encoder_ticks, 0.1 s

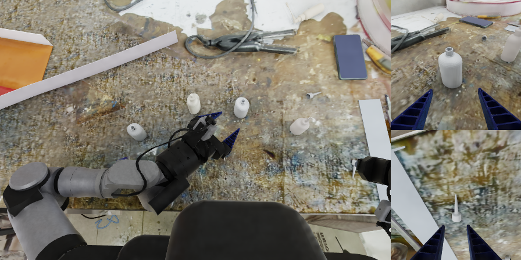R joints -27 -152 44 -142 59 -28 -62, 241 -383 53, 18 -4 -98, 22 98 0, 34. L joints -47 58 -63 -143 -4 52 23, 363 -38 53, 66 -69 -30, -72 -69 0, 67. Camera 150 4 725, 27 7 -96, 2 -100 -7
1739,323,2544,436,2722,1725,1346,34,1511,2704,1330,415,2006,2643,2310,67

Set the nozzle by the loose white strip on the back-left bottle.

1741,322,2541,436,2725,1728,1347,35,1511,2706,1335,419,2007,2645,2307,68
